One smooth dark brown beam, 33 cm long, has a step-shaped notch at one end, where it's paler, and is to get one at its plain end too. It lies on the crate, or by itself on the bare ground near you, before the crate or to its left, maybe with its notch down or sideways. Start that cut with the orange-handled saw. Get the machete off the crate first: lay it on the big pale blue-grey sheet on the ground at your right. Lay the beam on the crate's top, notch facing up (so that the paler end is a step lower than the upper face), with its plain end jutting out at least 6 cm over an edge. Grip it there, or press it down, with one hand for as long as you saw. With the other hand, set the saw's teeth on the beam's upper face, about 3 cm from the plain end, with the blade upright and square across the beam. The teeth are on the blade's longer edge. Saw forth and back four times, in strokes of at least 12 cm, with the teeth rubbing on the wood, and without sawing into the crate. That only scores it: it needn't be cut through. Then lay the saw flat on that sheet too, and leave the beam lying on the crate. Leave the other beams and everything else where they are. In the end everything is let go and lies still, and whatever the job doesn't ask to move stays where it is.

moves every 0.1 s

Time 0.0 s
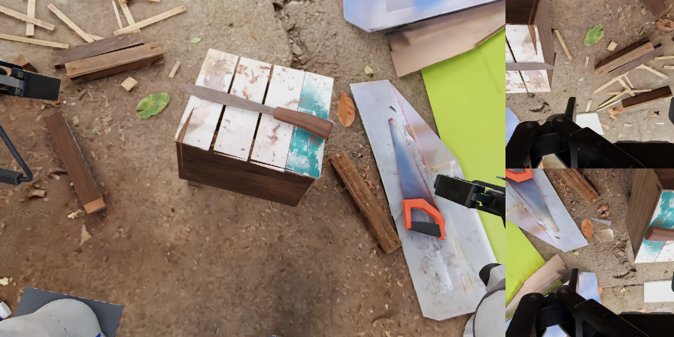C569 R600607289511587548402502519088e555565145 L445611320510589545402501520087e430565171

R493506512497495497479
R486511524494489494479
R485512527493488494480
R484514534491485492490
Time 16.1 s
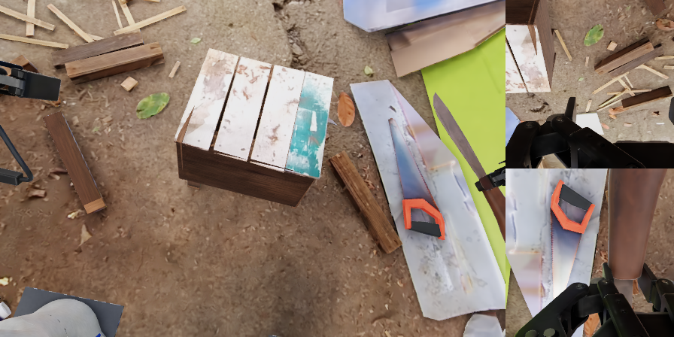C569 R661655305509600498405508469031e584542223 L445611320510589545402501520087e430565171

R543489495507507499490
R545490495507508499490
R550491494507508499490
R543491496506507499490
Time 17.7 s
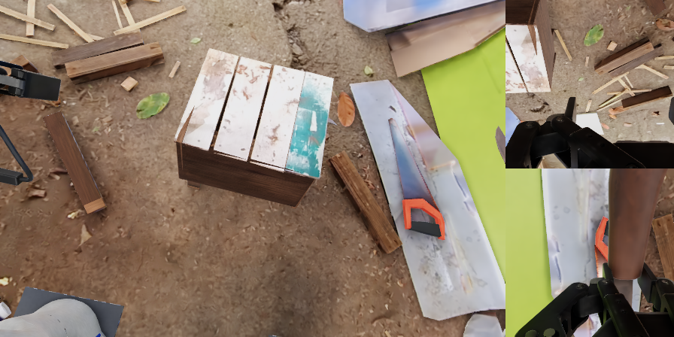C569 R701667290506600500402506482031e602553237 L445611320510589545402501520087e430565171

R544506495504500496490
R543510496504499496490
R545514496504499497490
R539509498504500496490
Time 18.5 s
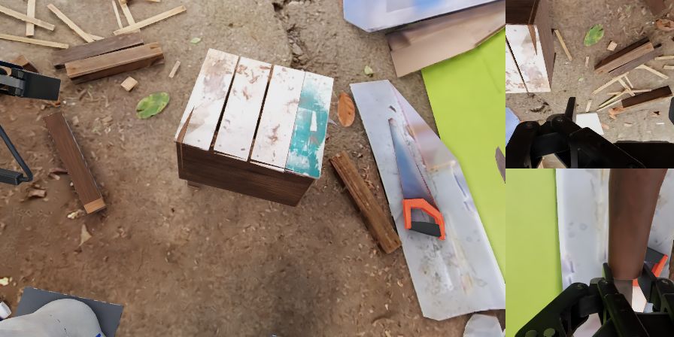C569 R717685283506600500402506482031e615565243 L445611320510589545402501520087e430565171

R531517500504500496490
R530520501504499496490
R529524502504499496490
R527517502504500496490
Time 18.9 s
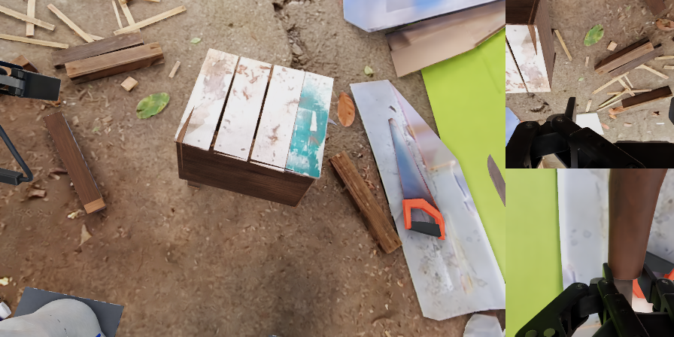C569 R720696282505600500402505481031e621572245 L445611320510589545402501520087e430565171

R525519502504500495490
R523521503504500495490
R522525504504500495490
R521517504504500496490
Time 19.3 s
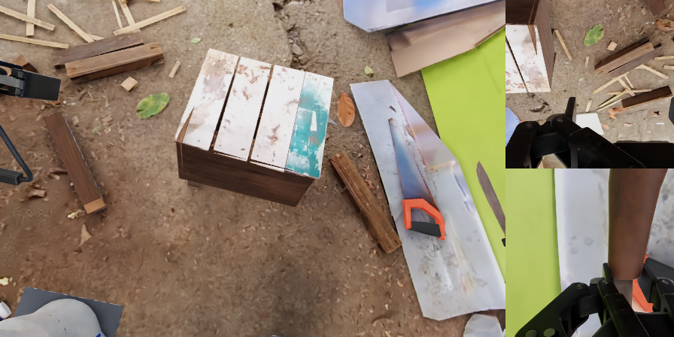C569 R722708281505600500402505481031e625579247 L445611320510589545402501520087e430565171

R520519504504500495490
R520521504504500495490
R520526504504500495490
R520518504504500495490
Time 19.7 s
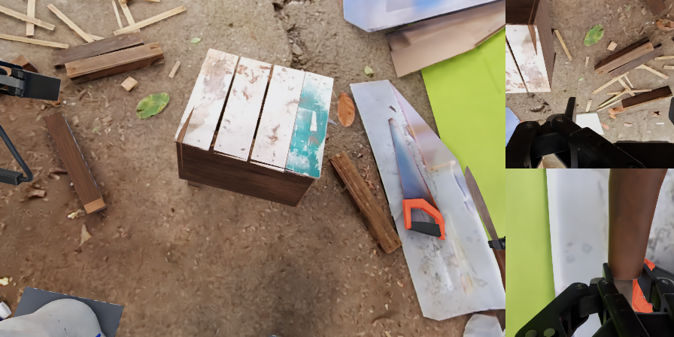C569 R722720281505600500402505481031e629586248 L445611320510589545402501520087e430565171

R520520504504500495490
R521522504504500495490
R521524505504500495490
R521518504503500495490
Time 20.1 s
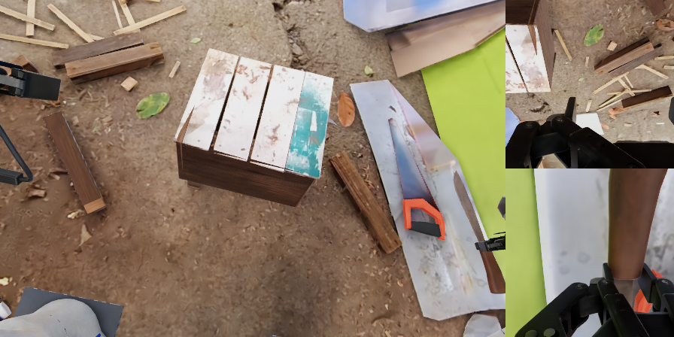C569 R721732281505600501402505482031e632594249 L445611320510589545402501520087e430565171

R521515504503500495490
R522511505503500495490
R522507506504500495490
R522503505504500495490
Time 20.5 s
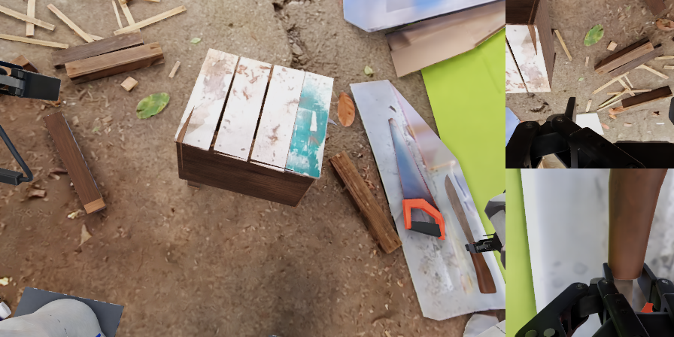C569 R721741281505600501402505481031e634601249 L445611320510589545402501520087e430565171

R522500505504500495490
R521496504503500495490
R521494505503500495490
R520493505503500495490
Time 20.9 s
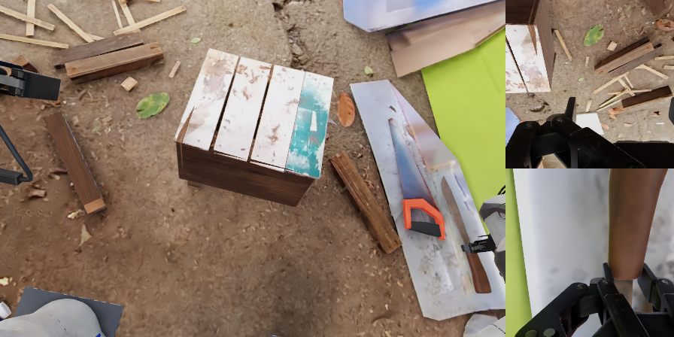C569 R722745281505600501402505481031e635605249 L445611320510589545402501520087e430565171

R520493505503500495490
R520493504503500495490
R520491504504500495490
R520488504504501495490
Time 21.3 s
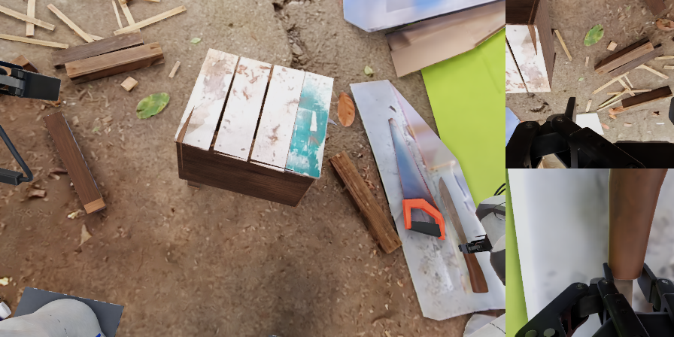C569 R722748281505600501402505481031e636607249 L445611320510589545402501520087e430565171

R520485504503501495490
R520483503503500495490
R520483504503500495490
R519483503503500495490
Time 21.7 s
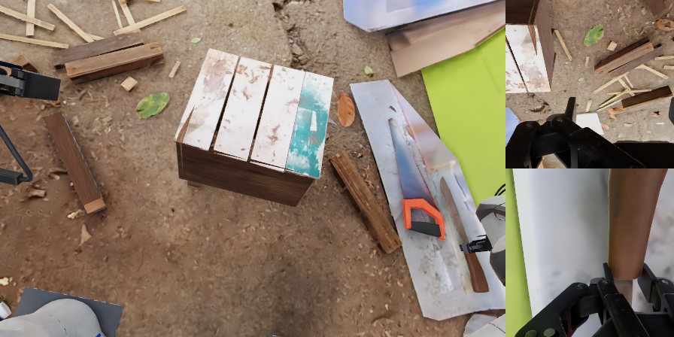C569 R724747282507600502402507481031e636608249 L445611320510589545402501520087e430565171

R516485502502500496490
R510488500
R504492499
R500495499
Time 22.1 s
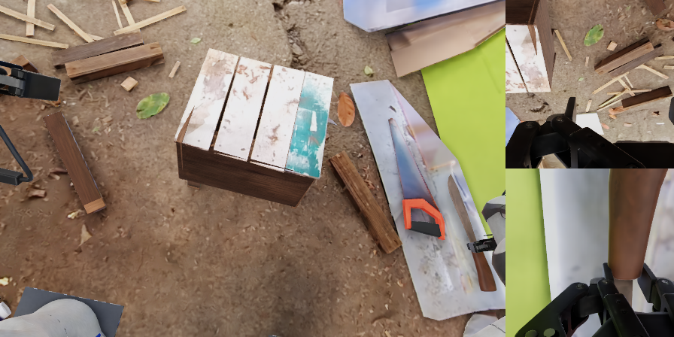C569 R728744283510599504402510482031e636607248 L445611320510589545402501520087e430565171

R497497499
R496499498
R496500498
R496500498
R496503498
R497505498
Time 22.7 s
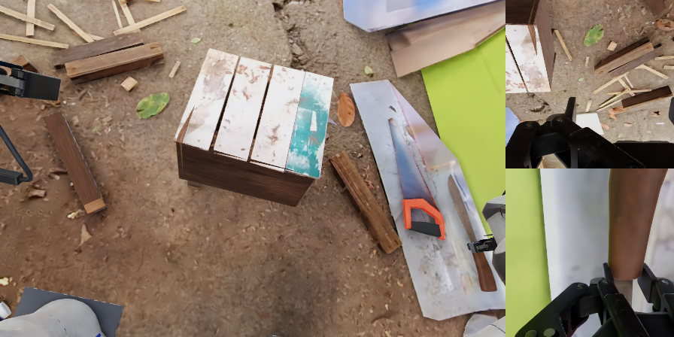C569 R727744282509599504402510481031e636607249 L445611320510589545402501520087e430565171

R498506499
R499508499
R500511500
R501512500
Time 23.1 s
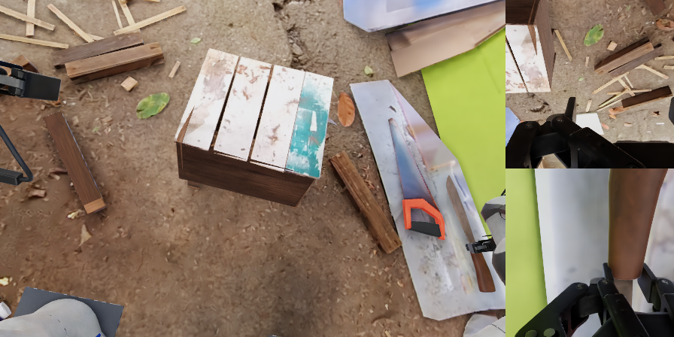C569 R726745282509600503402509481031e636607249 L445611320510589545402501520087e430565171

R501514501
R502516502
R503516502
R504517503
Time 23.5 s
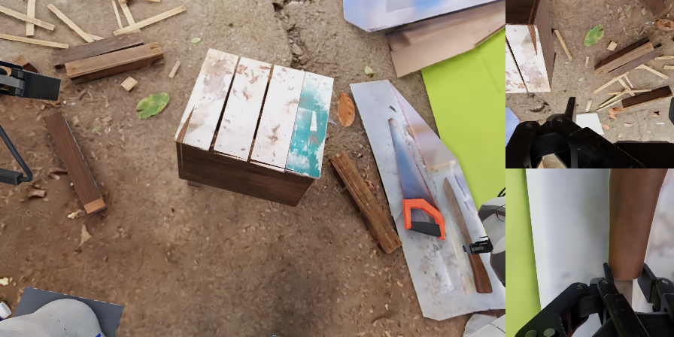C569 R725747281508600503402509481031e636608249 L445611320510589545402501520087e430565171

R505517504
R506517505
R507517506
R508517507
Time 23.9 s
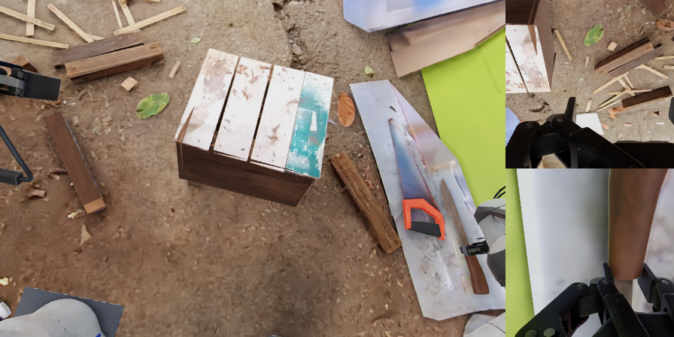C569 R725750280508600502402508481031e636610249 L445611320510589545402501520087e430565171

R508517508
R509518508
R509519507
R509521507
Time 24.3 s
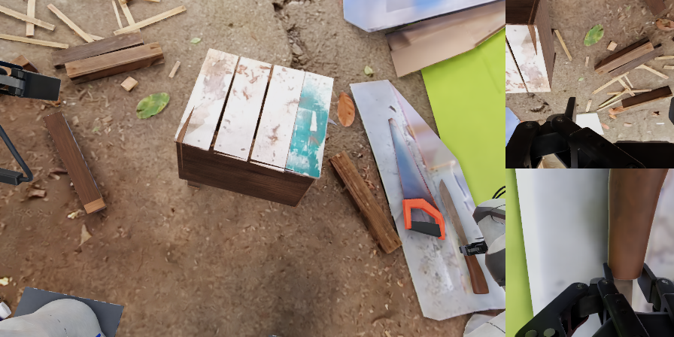C569 R725750281508600502402509481031e636610249 L445611320510589545402501520087e430565171

R500500500500500500490
R500500500
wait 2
R500500500500500500536 L486503502496496499500
R500500500500500500536 L471507505493492497500
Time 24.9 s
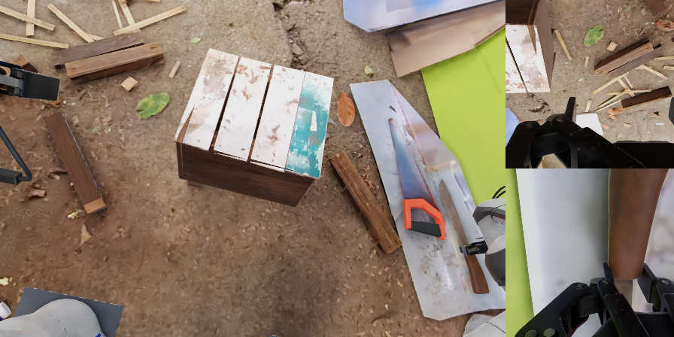C569 R725750281508600502402509481035e636610249 L444612320510589545402502518087e430564172

R500500500500500500536 L459509507490489496500
R499502499500500500528 L462521506488487497500
R497504498500500501519 L469532506487486497500
R496506497499500501510 L476541505486486498500
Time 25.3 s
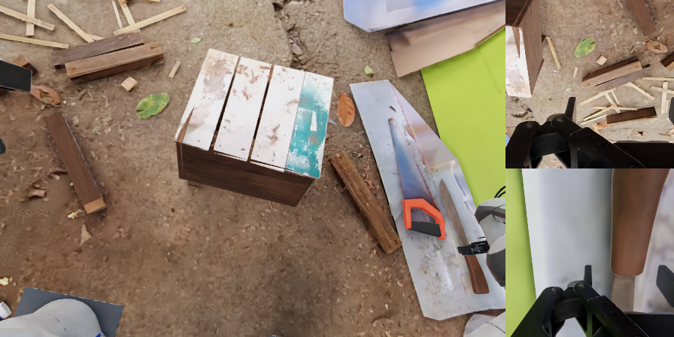C569 R725749281509600502402509481066e636610249 L434618321509592537400507506087e433559177

R497505498 L484532504489489499500
R499504500 L487534505490489499500
R500502501 L489537505491488499500
R501502501 L489542504490486499500
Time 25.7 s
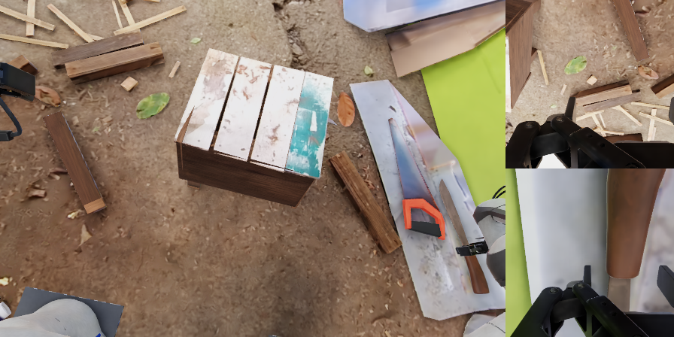C569 R725750281508600502402508480066e636610249 L431629321507596527401509495087e435553184

R501502500 L491534504493489500500
R502502500 L493537503492489500500
R502501500 L494540502492488500500
R502501501 L494546502491486500500
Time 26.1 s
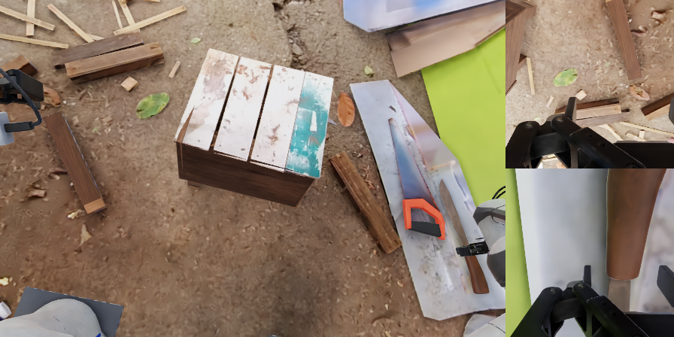C569 R725750280508600502402508481066e637610249 L429640322506598520402509483087e436547193

R501501501 L495537502493489501500
R501486502 L496538502493488501500
R500471502501500501500 L497540502492487501500
R499457502501500502500 L497545501491486501500
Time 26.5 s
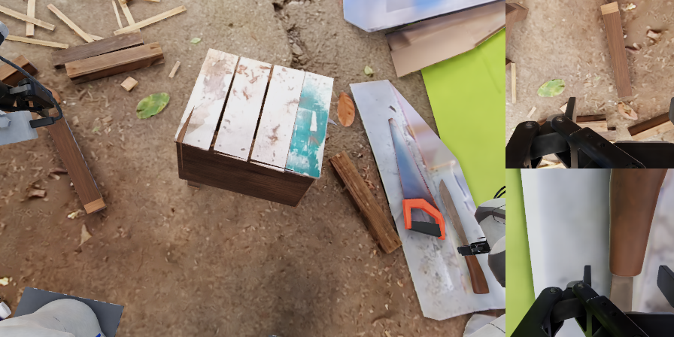C569 R726748281509600502402509481066e636608248 L428651322504599512404507471087e438543203

R496458500 L497537502493489501500
R486455498500499506500 L498539502493489501500
R476454496501499509500 L498541502492487501500
R469452496501499512500 L498545502491486501500
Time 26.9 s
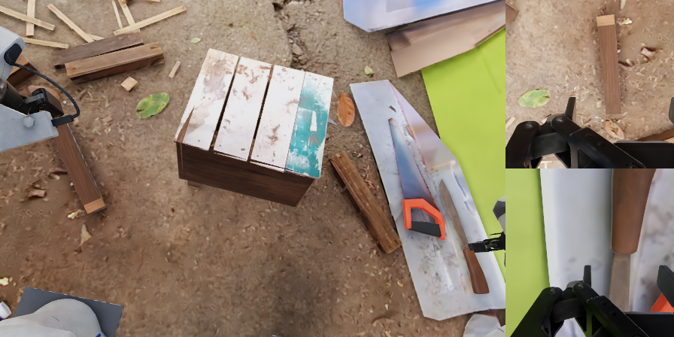C569 R725737282504600503402505481066e635600247 L428663321502600504408503461087e438540215

R472460496501498510500 L499536503493489501500
R467461497502498510500 L499538505495491501500
R462462498502497510500 L499539506496493501500
R456461498502496511500 L499544506497493501500
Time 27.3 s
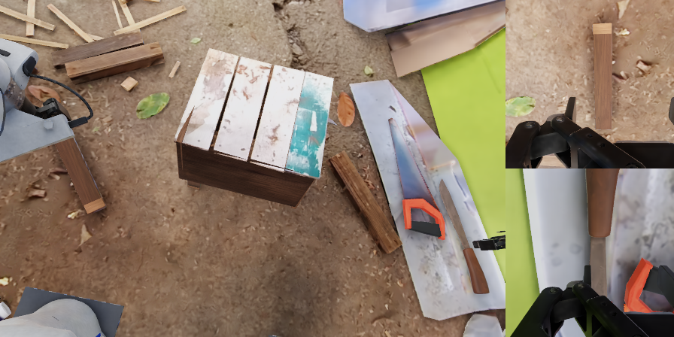C569 R719727283495600505402496482066e634591245 L427675321500600499412500453087e439538228

R462467498502496509500 L499536505497495501500
R460466498502496510500 L500539505498496500500
R457465498503496510500 L500541505
R453463498503496511500 L500545505
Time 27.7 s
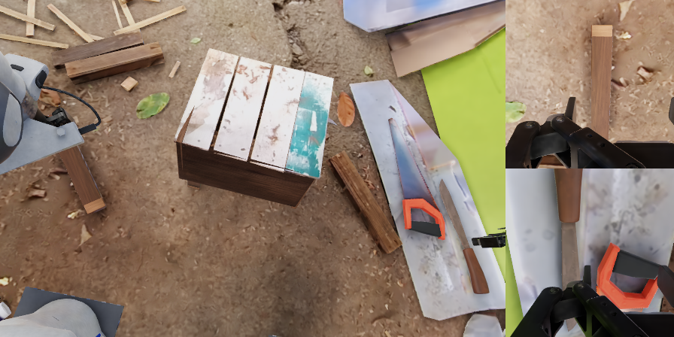C569 R710719284486599506403488480066e631583243 L427686321500600497413499450087e439539241

R461468498503497509500 L501537504
R459468499503497509500 L501539503
R456467499504497510500 L502541504
R451466500504497511500 L502546505
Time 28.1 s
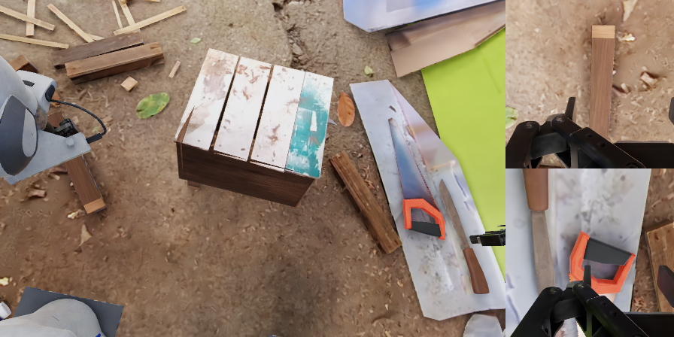C569 R700711285478597506404479479066e627576240 L427698321500600497414498448087e439542253

R459471500505497509500 L502538505
R458469501505498510500 L501540505
R455468502506498510500 L501542506
R453467503506498511500 L500545505
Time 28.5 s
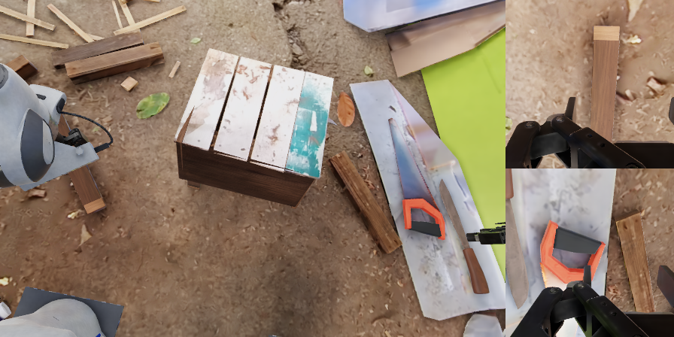C569 R690704285469595507407471478066e624570238 L428709321500600496414498449087e439547266

R459471503506498509500 L499539504
R462473503506498508500 L498536504
R466476502506498508500 L498531505
R468478502505499507500 L498527506
